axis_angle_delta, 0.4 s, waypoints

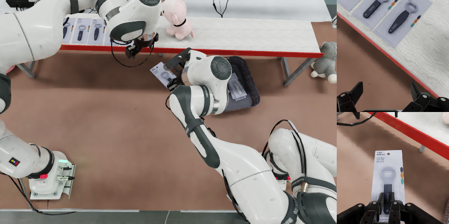R 316 -61 292, 40 35 -85, 65 -76 0, 17. L 441 81 331, 23 16 -96, 63 -78 2, 89. Camera -165 -25 1075, 40 -2 -92, 0 -100 2

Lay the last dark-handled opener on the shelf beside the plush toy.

right position: -0.6 2.2 3.4; rotation: -0.15 0.58 -0.80 1.1; gripper: 0.0
left position: -3.0 -0.8 0.2; rotation: -0.23 0.68 0.70 4.2; gripper: 8.9
